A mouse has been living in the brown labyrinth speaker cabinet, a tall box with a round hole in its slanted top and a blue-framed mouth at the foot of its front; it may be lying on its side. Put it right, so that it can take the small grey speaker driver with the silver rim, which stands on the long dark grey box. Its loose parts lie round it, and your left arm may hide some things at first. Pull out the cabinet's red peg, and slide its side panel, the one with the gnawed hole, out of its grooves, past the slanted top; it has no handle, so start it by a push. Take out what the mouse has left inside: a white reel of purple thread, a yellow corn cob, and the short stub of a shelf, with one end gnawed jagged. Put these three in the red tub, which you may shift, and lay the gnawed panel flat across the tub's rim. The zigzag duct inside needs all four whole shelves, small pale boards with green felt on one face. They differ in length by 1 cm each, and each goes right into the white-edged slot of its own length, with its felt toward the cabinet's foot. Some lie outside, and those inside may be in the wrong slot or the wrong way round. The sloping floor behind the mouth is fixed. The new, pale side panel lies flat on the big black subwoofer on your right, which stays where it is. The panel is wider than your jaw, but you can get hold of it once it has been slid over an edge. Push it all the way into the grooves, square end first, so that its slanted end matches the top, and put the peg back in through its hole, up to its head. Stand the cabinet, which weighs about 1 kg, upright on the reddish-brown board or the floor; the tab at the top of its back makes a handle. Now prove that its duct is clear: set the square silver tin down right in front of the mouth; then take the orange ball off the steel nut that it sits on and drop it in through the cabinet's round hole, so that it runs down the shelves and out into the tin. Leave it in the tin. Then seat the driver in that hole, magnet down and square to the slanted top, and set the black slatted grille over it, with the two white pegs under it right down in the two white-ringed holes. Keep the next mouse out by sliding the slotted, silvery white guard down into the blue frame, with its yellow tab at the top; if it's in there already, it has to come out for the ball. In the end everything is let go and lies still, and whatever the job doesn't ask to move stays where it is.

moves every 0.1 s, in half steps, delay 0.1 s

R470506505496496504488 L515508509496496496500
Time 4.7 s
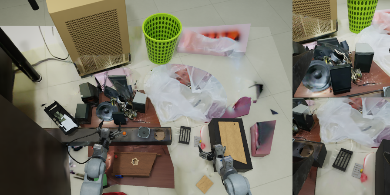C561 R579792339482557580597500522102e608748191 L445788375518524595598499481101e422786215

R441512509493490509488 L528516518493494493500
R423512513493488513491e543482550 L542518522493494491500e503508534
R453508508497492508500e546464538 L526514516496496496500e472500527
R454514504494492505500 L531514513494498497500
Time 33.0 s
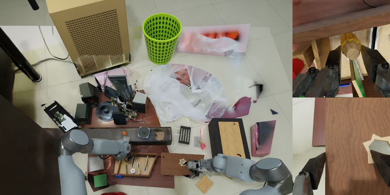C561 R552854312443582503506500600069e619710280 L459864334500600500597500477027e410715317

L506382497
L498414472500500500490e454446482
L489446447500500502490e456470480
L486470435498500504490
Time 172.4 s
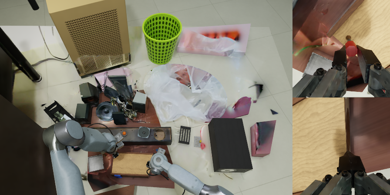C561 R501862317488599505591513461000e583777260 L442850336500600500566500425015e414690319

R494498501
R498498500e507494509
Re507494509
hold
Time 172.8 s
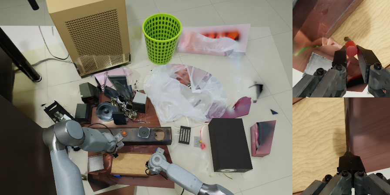C561 R500862317488599505591513461000e583777261 L442850336500600500566500425015e414690319

hold
hold
hold
hold
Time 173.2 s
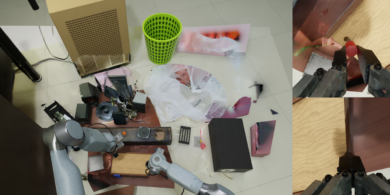C561 R500862317488599505591513460000e583776262 L442850336500600500566500425015e414690319

L498504502
L496506502
L492508505
L492510505
L494510505
L496512502
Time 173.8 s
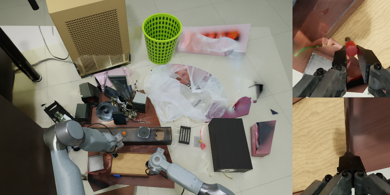C561 R500862317488599505591513460000e583776262 L441851336500600500566500425015e414691319

L498512502
L498512502
L498510504
L498512504
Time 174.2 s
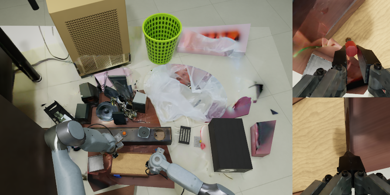C561 R500862317487599505591513460000e583776262 L441853337500600500566500425015e414693319

L500514502
L500514502
L500514502
L502516500
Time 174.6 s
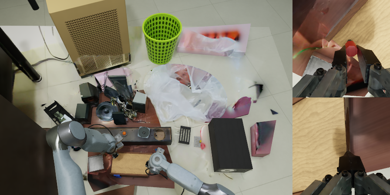C561 R500862317487599505591513460000e583776262 L441856337500600500566500425015e415695320

L502516500
L500514500
L500514500
L502516500
